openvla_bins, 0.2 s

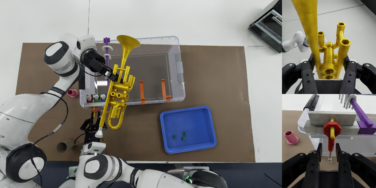R -250 113 733, -7 -82 57, 100 -8 1, 32. L -85 -51 491, 75 58 -33, -31 -13 -94, 57. Camera 891, 1 -13 -99

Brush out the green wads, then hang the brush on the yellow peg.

128 130 126 128 128 128 93 128 128 128 128 128 128 46
